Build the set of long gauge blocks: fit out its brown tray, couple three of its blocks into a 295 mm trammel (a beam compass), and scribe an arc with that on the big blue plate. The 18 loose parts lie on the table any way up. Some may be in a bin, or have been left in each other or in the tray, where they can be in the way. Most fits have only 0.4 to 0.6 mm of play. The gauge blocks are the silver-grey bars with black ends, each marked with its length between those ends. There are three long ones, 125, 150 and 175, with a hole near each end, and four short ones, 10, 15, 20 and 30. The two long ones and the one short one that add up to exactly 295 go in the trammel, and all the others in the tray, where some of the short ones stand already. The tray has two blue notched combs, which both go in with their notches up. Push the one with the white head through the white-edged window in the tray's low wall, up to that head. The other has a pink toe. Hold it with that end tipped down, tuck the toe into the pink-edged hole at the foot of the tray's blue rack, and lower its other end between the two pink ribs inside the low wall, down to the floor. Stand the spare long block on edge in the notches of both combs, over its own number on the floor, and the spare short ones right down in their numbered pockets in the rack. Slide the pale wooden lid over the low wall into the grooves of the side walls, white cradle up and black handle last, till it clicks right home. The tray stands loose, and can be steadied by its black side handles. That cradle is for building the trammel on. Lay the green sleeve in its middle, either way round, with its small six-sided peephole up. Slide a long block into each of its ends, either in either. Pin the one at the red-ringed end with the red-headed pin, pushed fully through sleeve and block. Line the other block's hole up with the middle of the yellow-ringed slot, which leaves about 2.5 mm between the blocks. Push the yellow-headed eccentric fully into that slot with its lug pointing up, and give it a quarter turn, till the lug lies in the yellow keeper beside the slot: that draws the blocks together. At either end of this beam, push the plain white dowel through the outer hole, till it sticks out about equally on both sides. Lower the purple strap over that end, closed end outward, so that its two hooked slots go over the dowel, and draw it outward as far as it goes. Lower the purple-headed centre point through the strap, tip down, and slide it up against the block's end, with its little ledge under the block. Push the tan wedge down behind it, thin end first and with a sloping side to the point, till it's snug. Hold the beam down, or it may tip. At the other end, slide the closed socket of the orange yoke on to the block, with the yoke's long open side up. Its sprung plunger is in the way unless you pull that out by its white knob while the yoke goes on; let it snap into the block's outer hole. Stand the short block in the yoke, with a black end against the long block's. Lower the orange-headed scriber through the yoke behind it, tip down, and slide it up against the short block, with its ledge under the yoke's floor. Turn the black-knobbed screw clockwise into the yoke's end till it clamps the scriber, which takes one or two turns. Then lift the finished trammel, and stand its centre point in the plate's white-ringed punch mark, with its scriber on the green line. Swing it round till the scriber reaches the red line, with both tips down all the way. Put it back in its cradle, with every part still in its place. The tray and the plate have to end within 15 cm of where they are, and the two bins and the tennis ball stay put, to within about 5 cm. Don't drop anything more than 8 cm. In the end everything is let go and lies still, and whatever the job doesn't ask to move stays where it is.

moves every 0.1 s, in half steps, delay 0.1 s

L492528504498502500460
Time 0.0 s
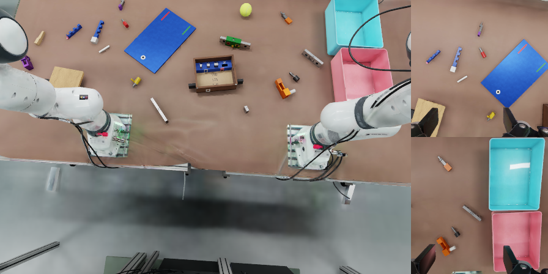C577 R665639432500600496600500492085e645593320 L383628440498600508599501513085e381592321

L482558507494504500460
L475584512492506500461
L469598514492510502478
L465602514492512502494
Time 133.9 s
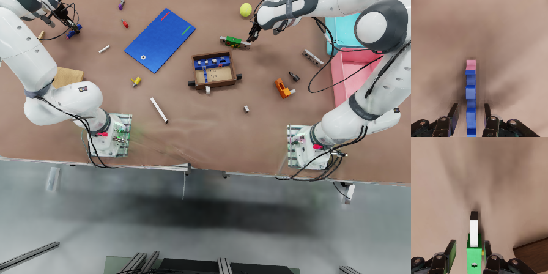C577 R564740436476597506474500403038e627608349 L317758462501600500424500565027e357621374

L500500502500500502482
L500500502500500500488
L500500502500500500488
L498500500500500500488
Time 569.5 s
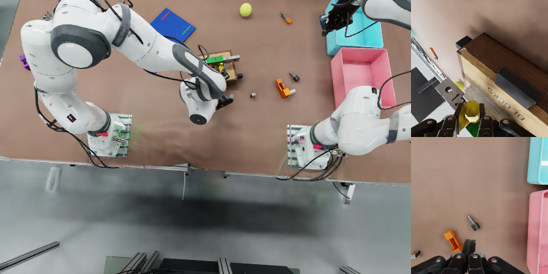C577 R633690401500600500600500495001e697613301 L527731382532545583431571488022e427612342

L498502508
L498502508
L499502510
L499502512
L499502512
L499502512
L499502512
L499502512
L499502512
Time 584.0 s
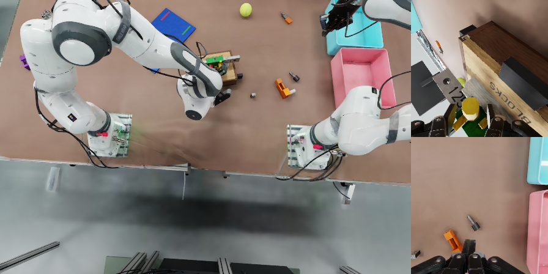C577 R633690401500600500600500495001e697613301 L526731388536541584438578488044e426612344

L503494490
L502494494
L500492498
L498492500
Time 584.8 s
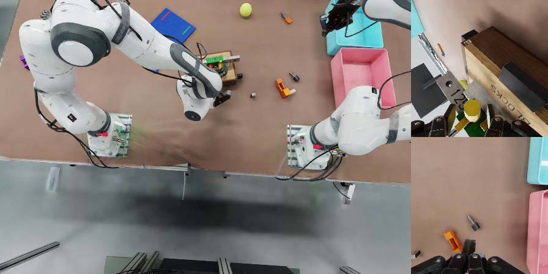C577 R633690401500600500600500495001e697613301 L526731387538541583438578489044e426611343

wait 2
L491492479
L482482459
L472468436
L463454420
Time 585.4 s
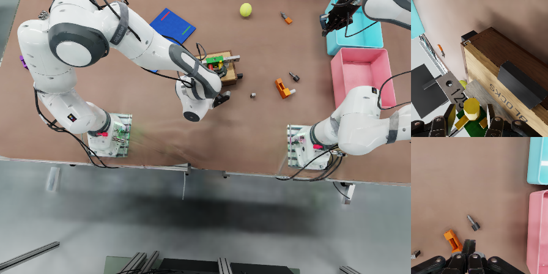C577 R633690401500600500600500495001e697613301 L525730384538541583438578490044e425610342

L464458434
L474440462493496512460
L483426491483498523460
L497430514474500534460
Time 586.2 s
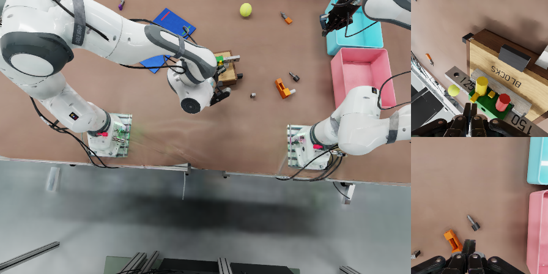C577 R633690401500600500600500495001e697613301 L521715379531561573424562480001e411599331

L534512526458514541500
L537516524458514541498
L543518523456516539498
L547524521452516537498
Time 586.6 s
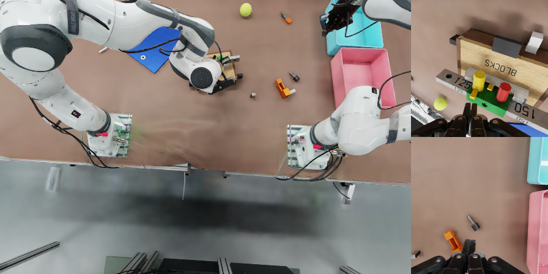C577 R633690401500600500600500495001e697613301 L522714384521577560413542475001e410599334

L547526523450516537498
L545532523450516535498
L543534519452516533498
L541534512458514527498
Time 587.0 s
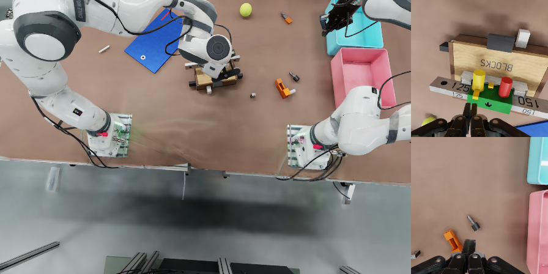C577 R633690401500600500600500495001e697613301 L525714388510589544406522476001e412603342

L536534504461512520498
L534534498463512516498
L530530496465510516498
L526528496467510516498
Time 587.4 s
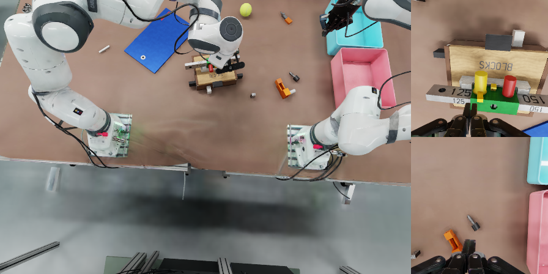C577 R633690401500600500600500495001e697613301 L528717391503594533403510478001e416609350

L526526498467510516498
L524524495471508512498
L521522489474506508498
L519518485478504505498
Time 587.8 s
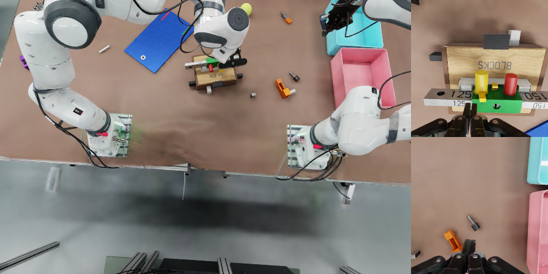C577 R633690401500600500600500495001e697613301 L529719393498597526402503480001e419613355

L515516481480504503498
L513512481482504503498
L511510483482504505498
L511510489486504503498
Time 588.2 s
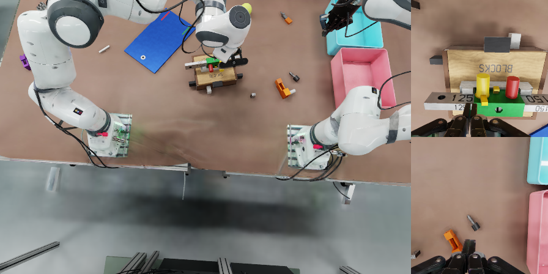C577 R633690401500600500600500495001e697613301 L530720392497597523402502481001e420614356

L510508497490502501498
L508508500494502500498
hold
hold
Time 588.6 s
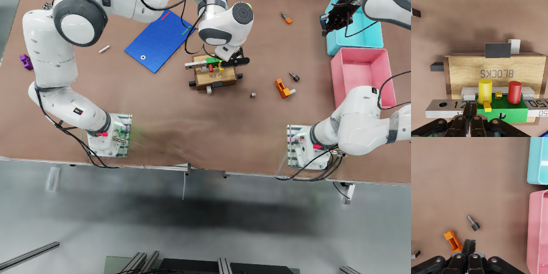C577 R633690401500600500600500495001e697613301 L531721391497598517402500482001e421617358

L496494500
L496492500
L494494500
L494494502
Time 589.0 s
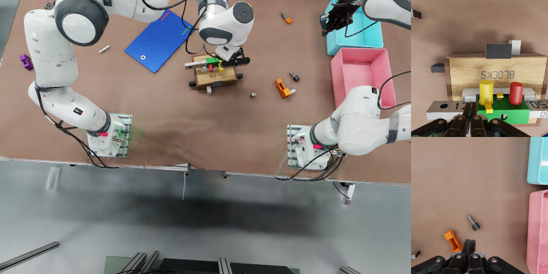C577 R633690401500600500600500495001e697613301 L532722391497599516402500482001e421617359

L494496502
L494496502
L494496502
L494496502
L494496502
L494498500
L494502500
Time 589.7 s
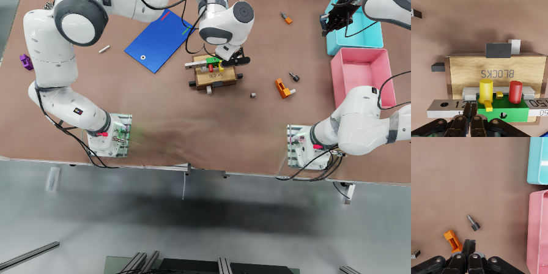C577 R633690401500600500600500495001e697613301 L532721391497598517402500482001e421617359

L494504500
L496504500
L496504500
hold
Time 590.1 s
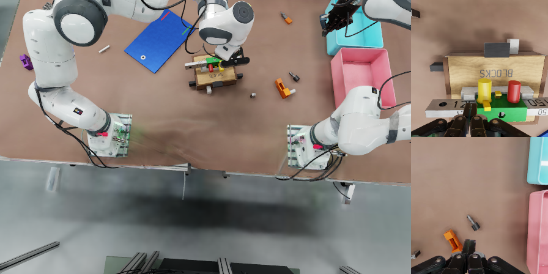C577 R633690401500600500600500495001e697613301 L531721391496598517402499482001e421617358

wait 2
L504498500
L504500500
L504500500
hold
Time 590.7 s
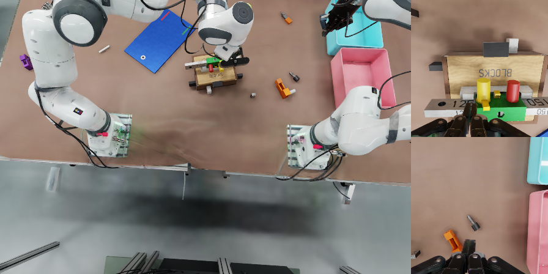C577 R633690401500600500600500495001e697613301 L531721391496598518402499482001e421616358

hold
hold
L494506472
L487512447
L482520429
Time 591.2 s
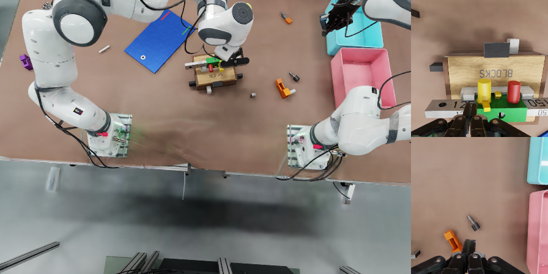C577 R633690401500600500600500495001e697613301 L531721390497598518401500483001e421616358

L479522419
L482528439
L488536461
L495538484
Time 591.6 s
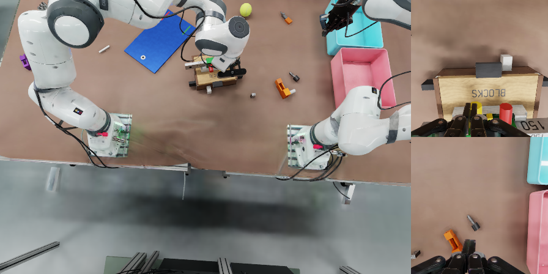C577 R633690401500600500600500495001e697613301 L528726381497598517401499484001e420614356

L500542498
L504530508
L511520511
L515512511
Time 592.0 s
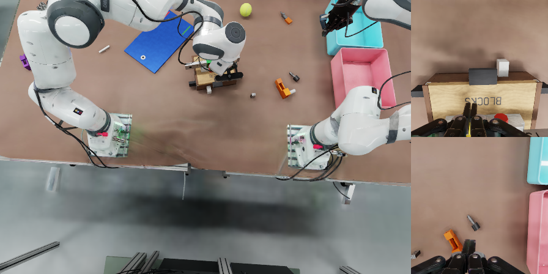C577 R633690401500600500600500495001e697613301 L525730380496599516401499483001e420614356

L517510513
L517508511
L517508511
L516508507
L518506503
L520500497
L519492489
L522472495
L522452499
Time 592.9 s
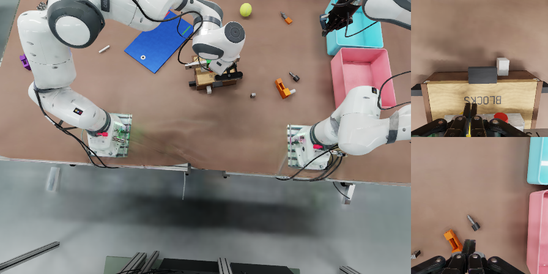C577 R633690401500600500600500495001e697613301 L525730380496599516401499483001e420614356

L523446521
L522450535
L520460539
L518474537
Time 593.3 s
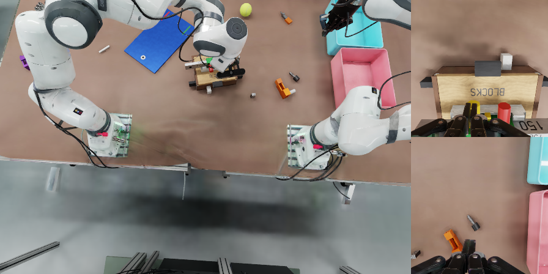C577 R633690401500600500600500495001e697613301 L528724383498598519402501482001e419613355

L518484531
L518492525
L517496521494500502498
L519500519494500502498
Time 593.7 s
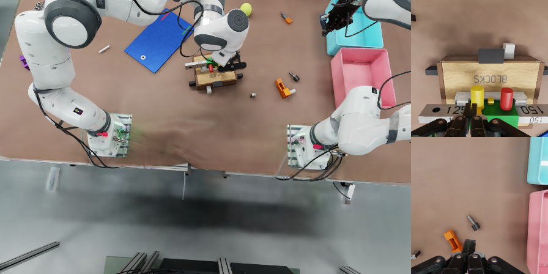C577 R633690401500600500600500495001e697613301 L528721388498598520402501482001e419613355

L521502519492502502498
L521502519492502502498
L521504513492502502498
L520506507492502502498
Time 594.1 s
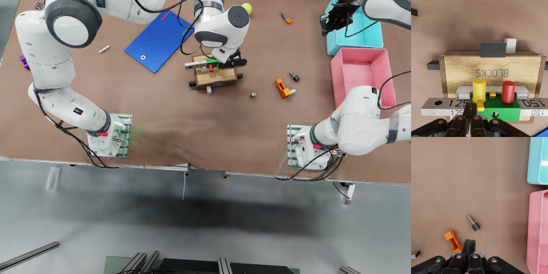C577 R633690401500600500600500495001e697613301 L529720391498598521402502482001e419613355

L518508503492502502498
L518508501492502502498
L516508499494502502498
L516508499494500502498
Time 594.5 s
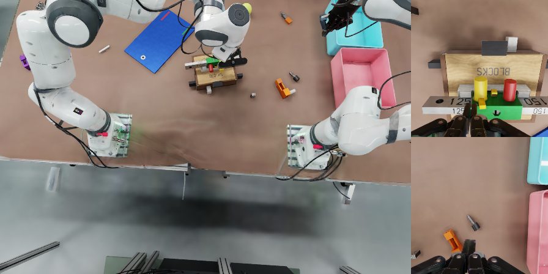C577 R633690401500600500600500495001e697613301 L529720391498598520402501482001e419614356

L518506499494500502498
L518504499
L514500499
L508498498
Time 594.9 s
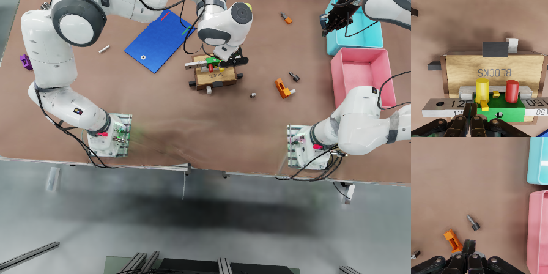C577 R633690401500600500600500495001e697613301 L530721391496598517402500482001e421616358

L502496498
L498494500
L496494500
L494496502
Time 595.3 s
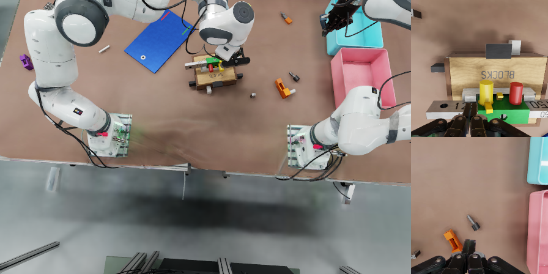C577 R633690401500600500600500495001e697613301 L532721391497599517402500482001e422617359

L494496502
L494496502
L494496502
L494496502
L494496502
L488508501
L484520499
L478524497
L474522498
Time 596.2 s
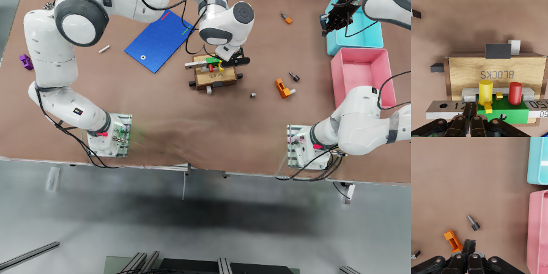C577 R633690401500600500600500495001e697613301 L531722391496599517402499482001e421617358

L474516498
L472508500
L472504500
L470504498
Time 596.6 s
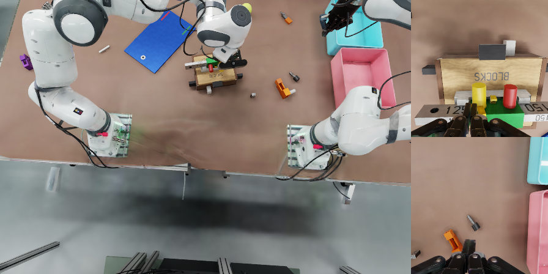C577 R633690401500600500600500495001e697613301 L528724391495598517402498482001e421616358

L470506496
L472508494
L473512492
L473514492
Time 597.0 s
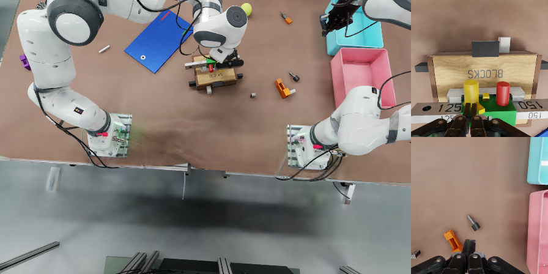C577 R633690401500600500600500495001e697613301 L525724391495598518402498483001e418614357

L475516489
L477518489
L479520489
L479524489
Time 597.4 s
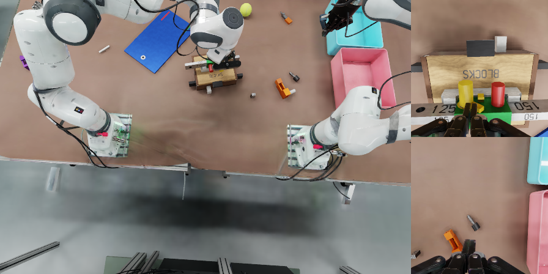C577 R633690401500600500600500495001e697613301 L523725391496598518401499483001e417613357

L479528489
L479532489
L479536489
L477540489
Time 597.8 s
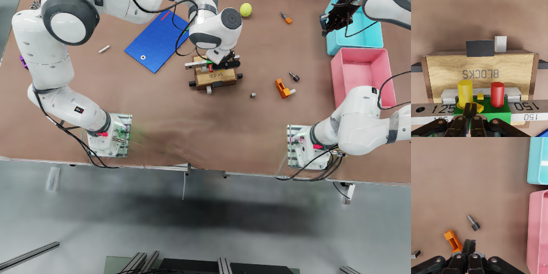C577 R633690401500600500600500495001e697613301 L523725391497598518401500484001e417612357

L477540489
L477540489
L477540489
L477540489
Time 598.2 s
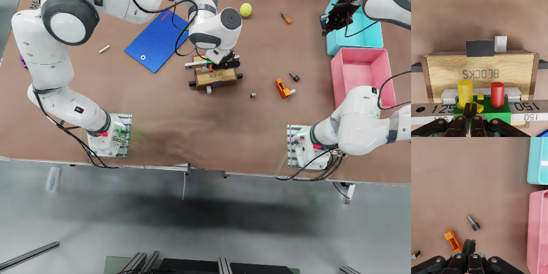C577 R633690401500600500600500495001e697613301 L523725391497598518401500484001e416612356

L477540489
L477540489
L477540489
L477540489
L477540489
L477540489
L477540489
L477540489
L477540489
L500500500500500500498
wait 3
L502492494
L503484486
L512484465
L519488447500496500498
L522498437
L524506432498492498498
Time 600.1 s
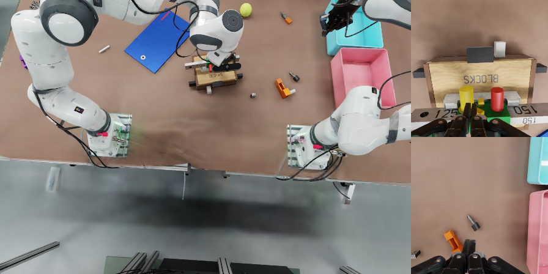C577 R633690401500600500600500495001e697613301 L524724387496598518401499485001e417612356

L521522449498492498498
L516534467498492498498
L509536483498494498498
L508544496498494498498
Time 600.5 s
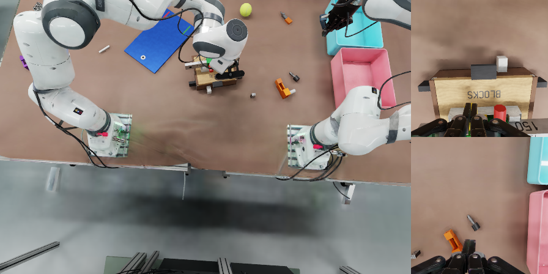C577 R633690401500600500600500495001e697613301 L526725379496598518401499484001e419612354

L508546502
L512544503
L516536501
L516528505
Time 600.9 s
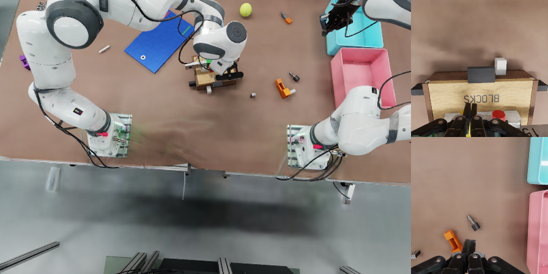C577 R633690401500600500600500495001e697613301 L525729380495598517401497483001e420613355

L517520511502498496498
L517516515504498494498
L517514517504498494498
L517514517504498494498
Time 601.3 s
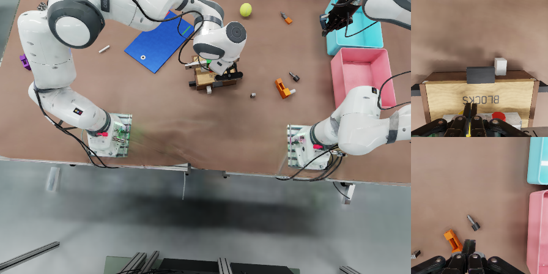C577 R633690401500600500600500495001e697613301 L525730380494598516402497482001e420614356

L517514519504498496498
L517514517
L517514517
L517514517
L517514517
L515514517
L513512517
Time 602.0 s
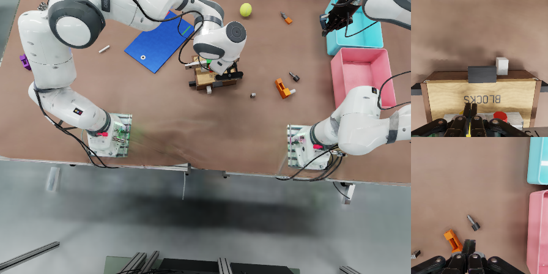C577 R633690401500600500600500495001e697613301 L526730381495598517402498482001e420614356

L509510515
L503504514
L499498514
L495494512
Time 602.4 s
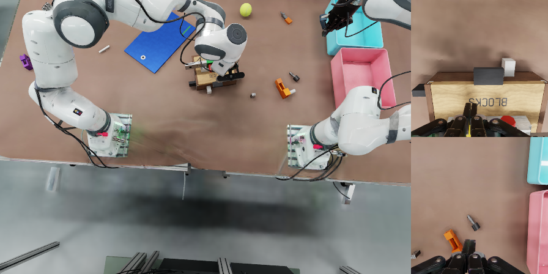C577 R633690401500600500600500495001e697613301 L528732381496599517402499481001e422616357

L495492512
L495492512
L495492512
L495492512
L495492512
L495492512
L495492512
L496490504
L498488494
L497480488
L497472482
L493454488
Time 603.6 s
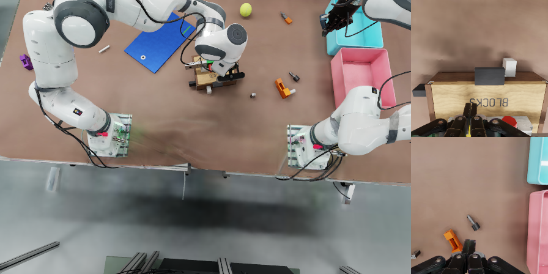C577 R633690401500600500600500495001e697613301 L528732381496598517402500481001e422616357

L490436493
L482438507
L477446517
L473460522
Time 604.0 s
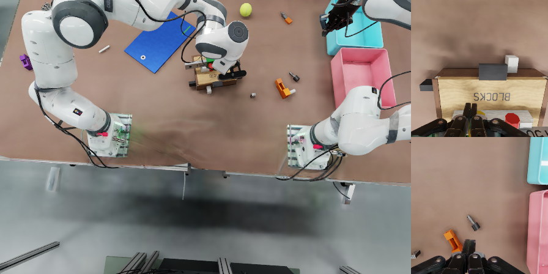C577 R633690401500600500600500495001e697613301 L529728383498598519402501481001e421615356

L473470522
L471480524494502504498
L471484526494504504498
L470488528494504504498
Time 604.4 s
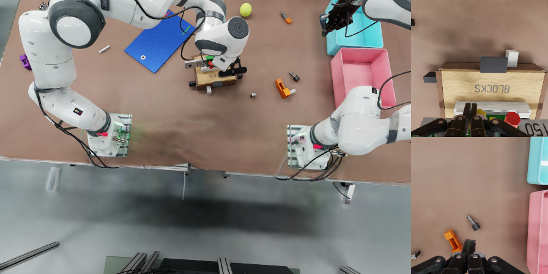C577 R633690401500600500600500495001e697613301 L529726385498598520402502480001e420614356

L470490534494504504498
L468490538496504504498
L468490540496504504498
L468492538496504504498
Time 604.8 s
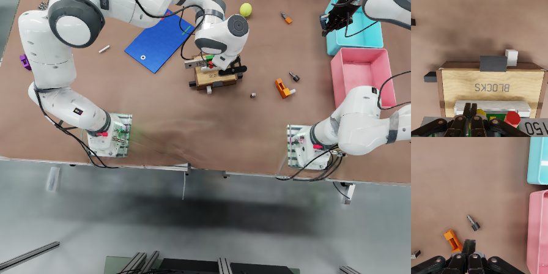C577 R633690401500600500600500495001e697613301 L529725385498598519402502480001e420614356

L468494536496504504498
L466496534496504506498
L466498530496504506498
L466500528496504506498
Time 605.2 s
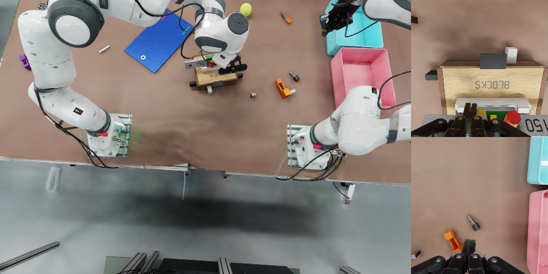C577 R633690401500600500600500495001e697613301 L529724386499598519402502480001e420614356

L465504526496504506498
L467504526496504506498
L467504526496504506498
L467504524496504506498
L467506524496504504498
L467506524494504504498
L467506524494504504498
L467506522494504504498
L467506522494504504498
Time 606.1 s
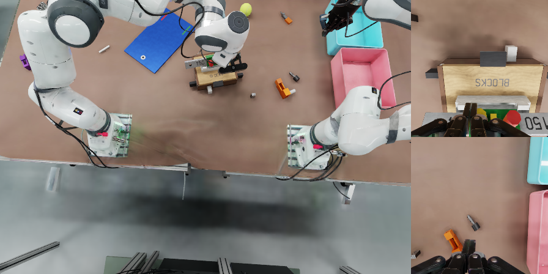C577 R633690401500600500600500495001e697613301 L529723387498598520402502480001e420614356

L467508522494504504498
L467508520494504506498
L467510520494504506498
L467510518494504506498
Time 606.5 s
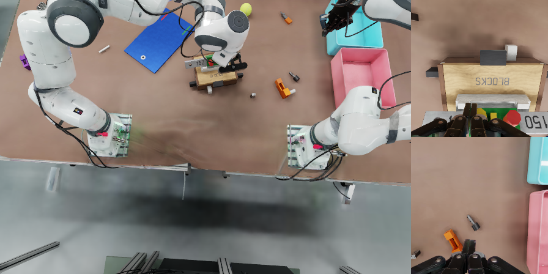C577 R633690401500600500600500495001e697613301 L529723388498598520402503480001e419614356

L467512518494504504498
L469514516494506504498
L469514514494506504498
L469516512494506506498
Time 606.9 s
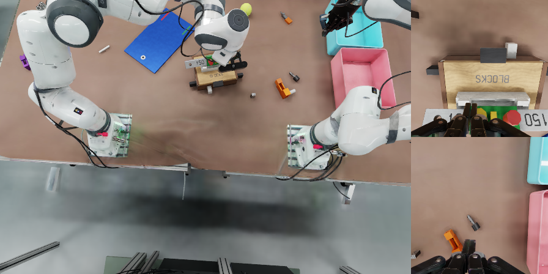C577 R633690401500600500600500495001e697613301 L529722389498598520402503480001e419614356

L468518508494504506498
L470520508492504506498
L470520506492504506498
L470520506492504506498
